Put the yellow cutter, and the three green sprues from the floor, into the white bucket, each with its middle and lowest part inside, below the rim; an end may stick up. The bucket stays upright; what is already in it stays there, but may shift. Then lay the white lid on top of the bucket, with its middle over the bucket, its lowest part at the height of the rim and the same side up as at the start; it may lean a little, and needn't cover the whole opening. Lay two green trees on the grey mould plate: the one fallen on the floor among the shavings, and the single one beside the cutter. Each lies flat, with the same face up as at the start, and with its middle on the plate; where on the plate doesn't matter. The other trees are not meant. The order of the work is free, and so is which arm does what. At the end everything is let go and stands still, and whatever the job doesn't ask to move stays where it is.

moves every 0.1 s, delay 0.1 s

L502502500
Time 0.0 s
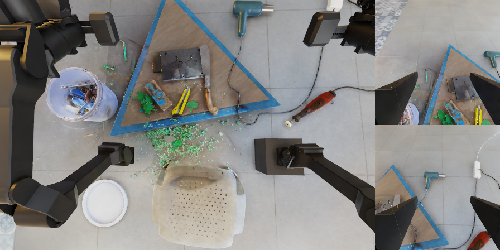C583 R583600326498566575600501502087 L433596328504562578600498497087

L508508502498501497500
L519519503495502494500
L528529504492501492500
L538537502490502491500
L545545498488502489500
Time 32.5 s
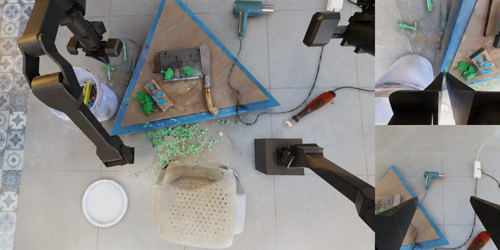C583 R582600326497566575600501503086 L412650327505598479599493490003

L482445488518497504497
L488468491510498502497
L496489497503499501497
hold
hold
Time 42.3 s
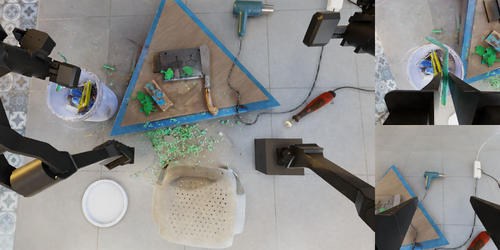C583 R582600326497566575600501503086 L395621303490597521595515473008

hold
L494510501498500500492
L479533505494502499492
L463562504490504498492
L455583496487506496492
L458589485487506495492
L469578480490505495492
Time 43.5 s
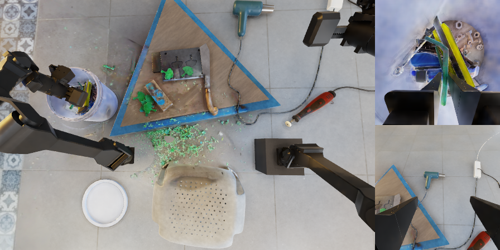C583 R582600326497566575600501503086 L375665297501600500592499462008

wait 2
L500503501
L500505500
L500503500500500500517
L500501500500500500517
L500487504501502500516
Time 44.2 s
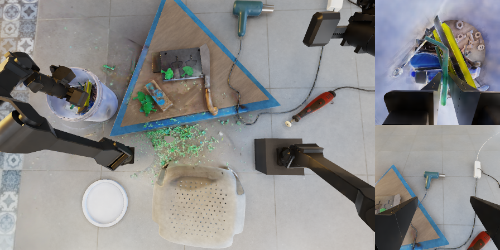C583 R582600326497566575600501503086 L375666297501600500592499462018

L500474509502504500500
L503466521503510501507
L507466529504516501507
L510468535504518502500
L512470536504518502500
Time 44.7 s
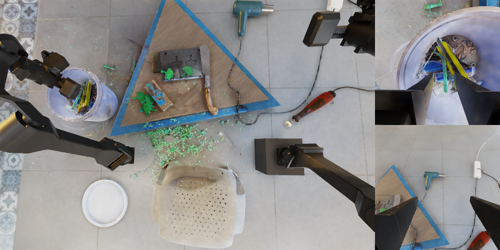C583 R582600326497566575600501503086 L376653306500600504585503448033

L513471536504517502500
L514471536503517502500
L515472536503518503500
L515473536503517503500
L515473536503517504500
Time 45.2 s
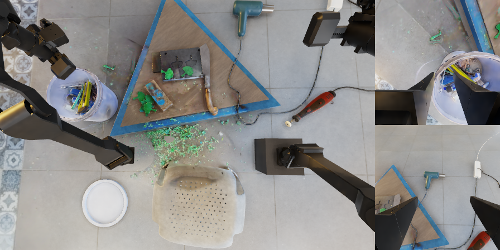C583 R582600326497566575600501503086 L382639325498599511566509425031

L516473536503517504500
L515473535502517505500
L516473536502517506500
L509484521501510504500
L503495506501503501500
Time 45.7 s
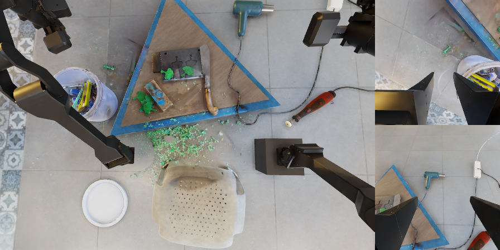C583 R582600326497566575600501503086 L390627342495599516540517410031

hold
hold
hold
hold
L499506502498502500500
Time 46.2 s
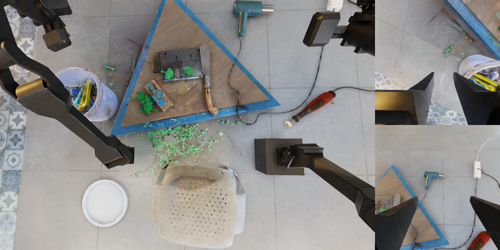C583 R582600326497566575600501503086 L390626343495599516539517410031

L498521507495508501500
L497543512491516502500
L497562514487524503500
L497574513485528502500
L498580509484530501500
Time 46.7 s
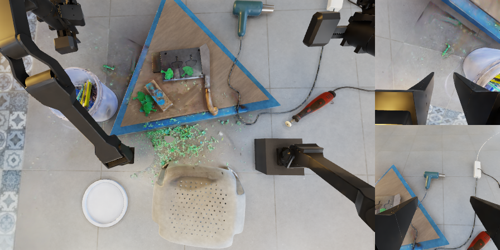C583 R582600326497566575600501503086 L389645347496600504516505401031

L500580504484529500500
L502572499486527499500
L502557496489522499500
L501535496493514499500
L500514498497505500500
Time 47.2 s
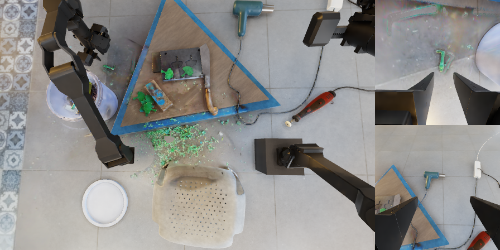C583 R582600326497566575600501503086 L390679347495599483471483406031

L500502500
hold
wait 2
L499506499
L498511498
L498515497
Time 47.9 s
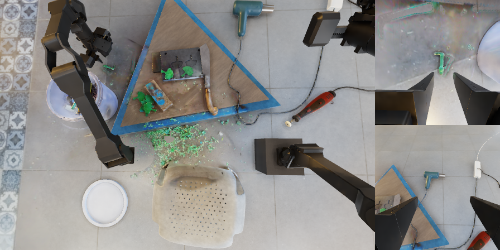C583 R582600326497566575600501503086 L390682346495598482469481407031

L498515498
L499514498500501500500
L499513498
L498514497
L498515497
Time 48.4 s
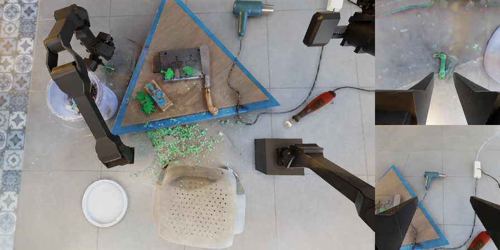C583 R582600326497566575600501503086 L389689345495598483469482407031

L498517497
L498514497500501500500
L498513498
L499514497
L500512498
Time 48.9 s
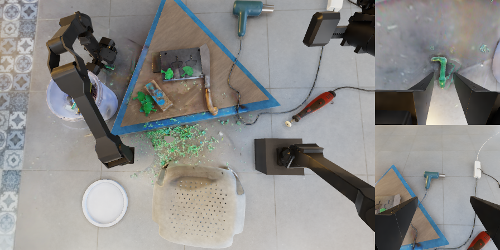C583 R582600326497566575600501503086 L388696344494598483468482407031

L500509498
L500505499
L501504498499500500468
L500504498499500500468
L501502498499500500482
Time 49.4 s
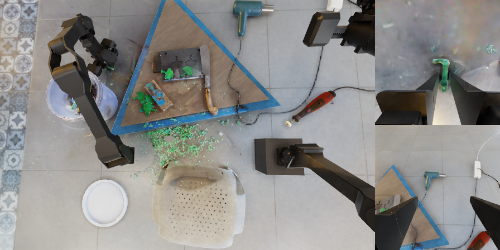C583 R582600326497566575600501503086 L388698344494599484468483407013

L500502497499500500492
L500502498499500500492
L500503497499500499492
L502489505500498500492
L506478511501495500492
L510462517503490500492
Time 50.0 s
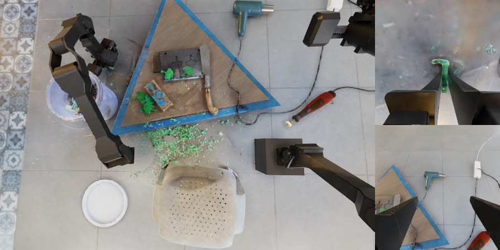C583 R582600326497566575600501503086 L388697345494598483469482407008

L514454519505485500492
L513449511507484500492
L511447500506484500492
L508450488506483500492
L507453480506484500492
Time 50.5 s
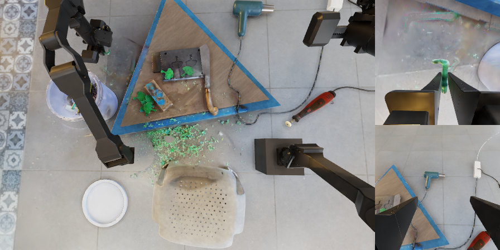C583 R582600326497566575600501503086 L394673350496599490493490401008

L505456471506484500492
L503458469507484500492
L500462464507483499492
L500464463507483499492
L499466461506484500492
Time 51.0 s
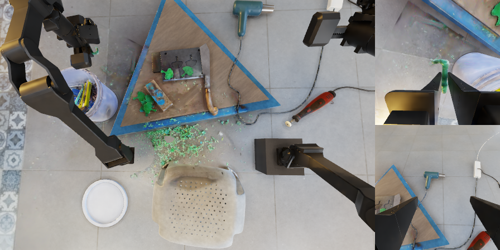C583 R582600326497566575600501503086 L395652335498600499522500403008

L499466459506484500492
L498469457507484500492
L497470457507484499492
L499482474504490499492
L500494492502497500492
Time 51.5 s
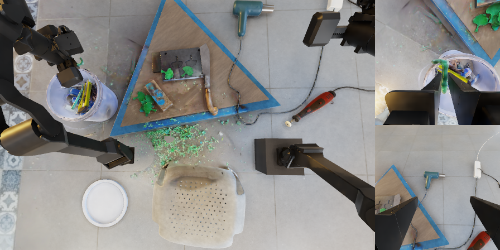C583 R582600326497566575600501503086 L394635315496600509548510413008

hold
hold
hold
hold
L492509498499494499492
L473533491497480497492
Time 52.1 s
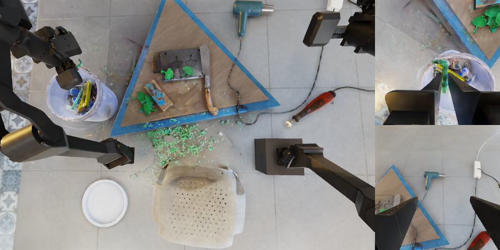C583 R582600326497566575600501503086 L394635314496599510550510414008

L453560478496465496492
L446574464495456495492
L456569459495458495492
L473547467497471496492
L490520486499488499492
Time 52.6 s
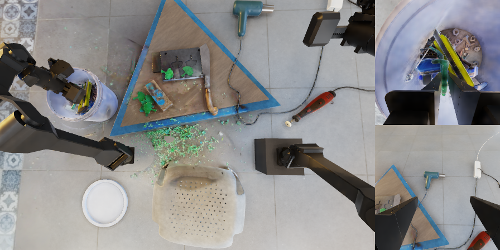C583 R582600326497566575600501503086 L374663300500600501590501457008

L498504498
hold
hold
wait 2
L500500500500500500517
L500500500500500500517
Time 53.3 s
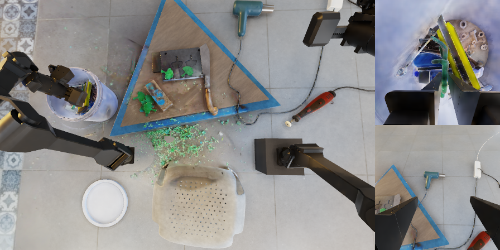C583 R582600326497566575600501503086 L373666298500600500592500462008

L500499500500500500516
hold
L499487497
L500476493
L498467480500500500513
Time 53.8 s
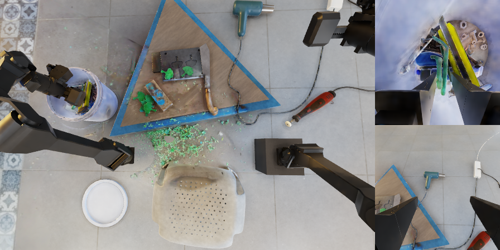C583 R582600326497566575600501503086 L373663297500600501593501462024

L497466469500500501513
L495468461500500501507
L496470459
L496472459
L495472460
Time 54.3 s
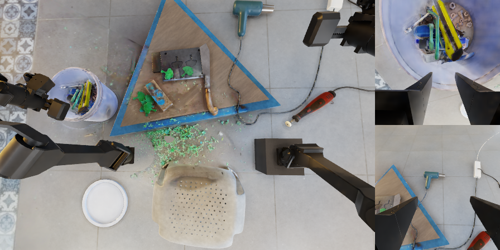C583 R582600326497566575600501503086 L371647281500600500593501462037

L497483476
L500494492
hold
hold
hold
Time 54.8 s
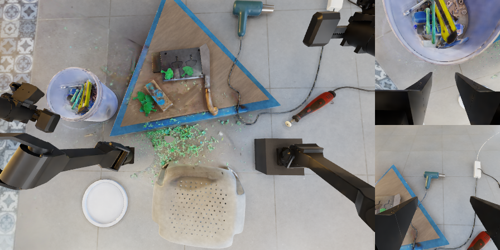C583 R582600326497566575600501503086 L370641272500600501592501462037

L497502498500499501500
L491506492
L482512483499497500500
L474518473499496500500
L470524463499494500500
L467528452500494500500
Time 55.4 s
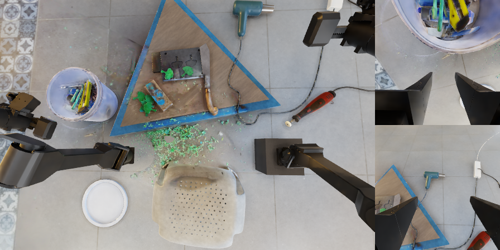C583 R582600326497566575600501503086 L362647264499600501594501467037

L469533442499493500500
L473536432499493500500
L481539424499492500500
L490540419499491500500
L500540417499491499500
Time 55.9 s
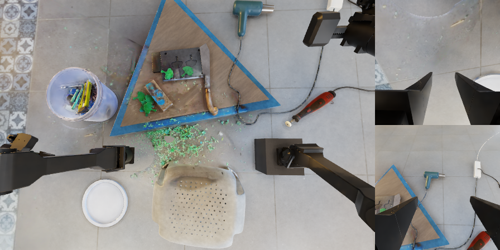C583 R582600326497566575600501503086 L350664232499600500598501480037

L511539418499492499500
L521538423499493499500
L527536430500493500500
L531533440500493500500
L532528450499494500500
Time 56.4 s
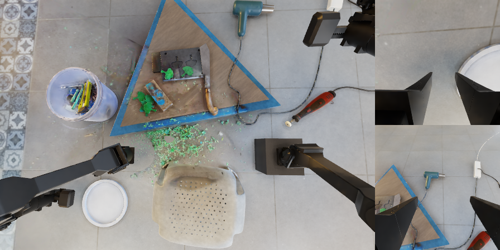C583 R582600326497566575600501503086 L358684194500600500600500494037

L528523462500495500500
L523517473500497499500
L514510485
L505504495
hold
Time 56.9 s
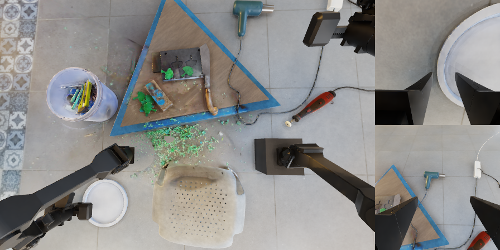C583 R582600326497566575600501503086 L370693180500600500600500501037

hold
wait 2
L498505499
L495509499
L495511498
L498510499
